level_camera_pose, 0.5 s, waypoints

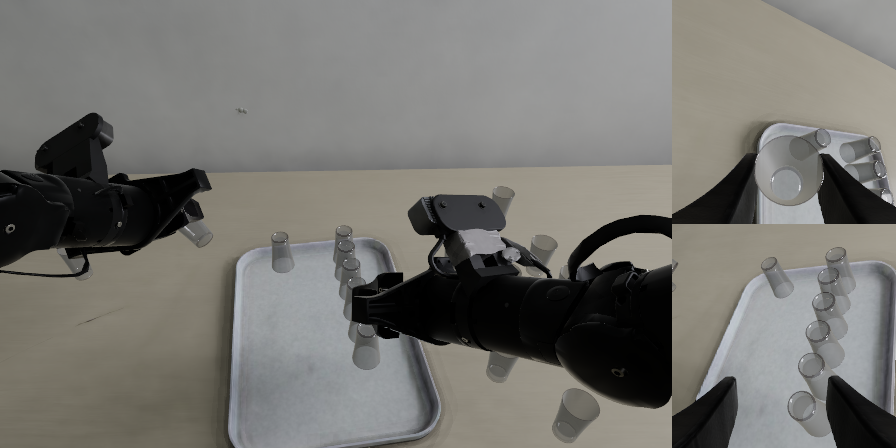R 44 342 309, -54 56 63, 84 39 38, 50. L -182 309 403, 26 62 74, 88 -46 7, 32. Camera 462, -1 63 78, 100 2 0
R511586327446556563584539538050 L455577351526562574588454507032

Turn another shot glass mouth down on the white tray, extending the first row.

R505579336434542562558581507051 L473575340549549572556419517028
